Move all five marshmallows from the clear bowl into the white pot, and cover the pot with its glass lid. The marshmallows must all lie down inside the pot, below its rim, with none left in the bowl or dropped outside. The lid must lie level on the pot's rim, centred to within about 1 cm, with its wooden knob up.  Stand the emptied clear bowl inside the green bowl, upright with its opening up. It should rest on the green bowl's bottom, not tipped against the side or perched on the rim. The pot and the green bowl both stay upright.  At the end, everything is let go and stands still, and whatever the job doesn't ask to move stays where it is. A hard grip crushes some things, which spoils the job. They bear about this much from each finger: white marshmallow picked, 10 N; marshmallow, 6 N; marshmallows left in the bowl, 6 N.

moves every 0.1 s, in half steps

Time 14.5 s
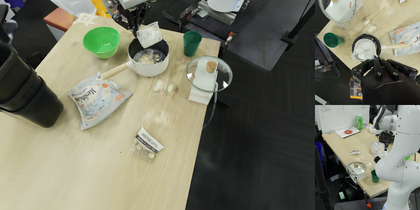C562 R481603376504600495416501445006e553474446

hold
hold
hold
R501522498489498498495
R500544497477496493495
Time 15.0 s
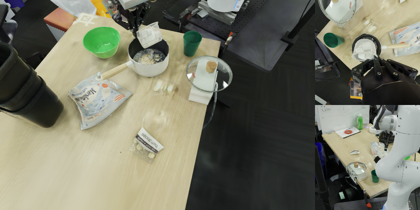C562 R481604376505600494416500445006e552474446

R498568493461494487495
R495584496452494485495
R492584501448494487495
R489578504447494488495
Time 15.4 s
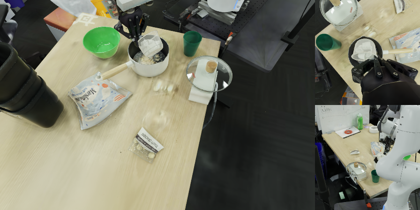C562 R482613374513596476418497443006e546477446

R489564504447496488495
R490552505447498488495
R488536505447500488495
R485524503447500488495
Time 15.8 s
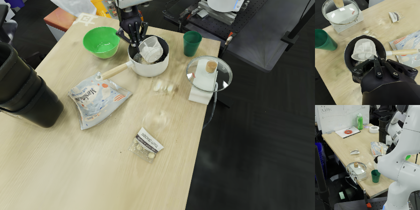C562 R482622375522585452419489443006e535482451

R486510501448502487495
R484500500448502487495
R484494500449504485495
R486492501451506486495
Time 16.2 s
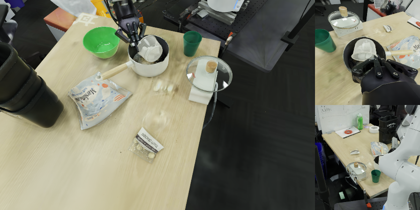C562 R481623376531566432418482446006e526488460

R486490501454506486495
R486490501454508486495
R487488499455508485495
R487488499456508483495
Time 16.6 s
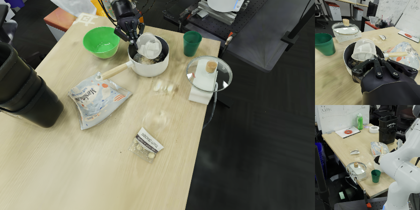C562 R481620377535547419416479451006e519495468

R487486499458508482495
R486486498459510480495
R485484495457510479495
R485484495459510477495
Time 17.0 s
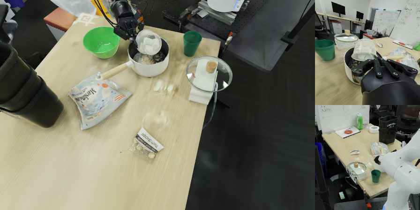C562 R481617378539526412413479455006e514503475

R485480495460508476495
R485478495461506474495
R485472495464506474495
R487466497465504473495
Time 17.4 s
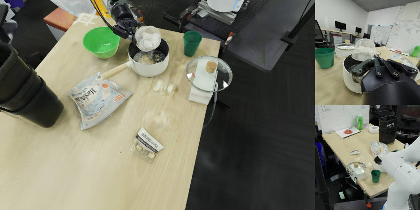C562 R481612377541503409411482459006e509512480

R487478497477504480495
R487488497488506487495
R488498495495506493495
R491498495498504496495
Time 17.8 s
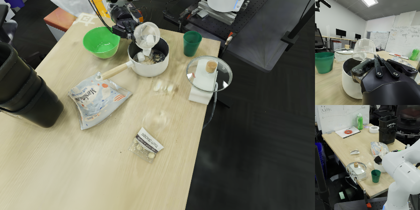C562 R480610377541494409410484460006e508517482

R493498496500504497495
R491500498501506496495
R494502498501506496495
R496502499
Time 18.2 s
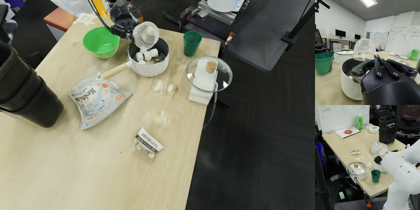C562 R479610377540493409409485461006e507517482

R498504499
R500504500
R503504500
R503504500
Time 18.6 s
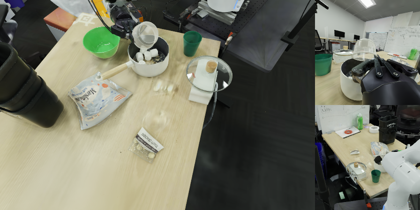C562 R479610377539492408408486463006e507517482

R503504500
R503504500
hold
hold
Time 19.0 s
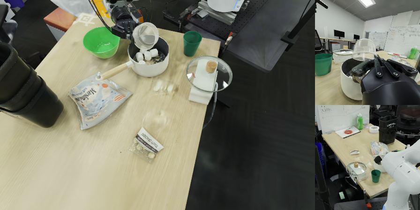C562 R479610377538493408408486463006e507517482

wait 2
R502496501504494514495
R502496501509492526495
R503494503513486540495
R509492505518482550495
